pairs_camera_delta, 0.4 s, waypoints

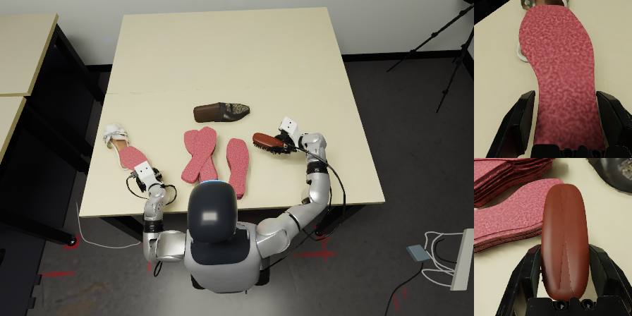R 134 -55 1018, -73 -3 68, 42 -81 41, 43. L -360 61 1083, -53 -43 73, 82 -49 30, 58. Camera 1031, -1 -46 -89

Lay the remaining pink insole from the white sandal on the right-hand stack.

R: grip=-43 | L: position x=+83 y=-51 z=-59 rotation rx=+5.7 ry=+1.6 rz=+10.3 grip=-13
